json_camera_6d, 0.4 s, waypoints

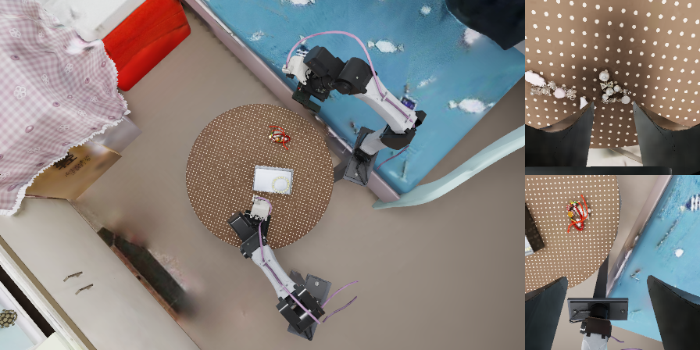R 152 -258 1138, -45 -5 89, 36 -93 13, 87. L -27 197 1359, 9 -29 95, 98 21 -3, 43. Camera 1405, -1 -12 -99
{"right": {"position": [0.152, -0.258, 1.138], "rotation": [-0.820, -0.374, -0.434, 0.355, -0.926, 0.127], "gripper": 0.087}, "left": {"position": [-0.027, 0.197, 1.359], "rotation": [0.195, -0.933, -0.301, 0.976, 0.214, -0.032], "gripper": 0.043}}

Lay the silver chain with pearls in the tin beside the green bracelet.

{"right": {"position": [0.152, -0.258, 1.138], "rotation": [-0.819, -0.374, -0.435, 0.355, -0.926, 0.127], "gripper": 0.087}, "left": {"position": [-0.026, 0.201, 1.373], "rotation": [0.193, -0.936, -0.294, 0.977, 0.212, -0.036], "gripper": 0.043}}
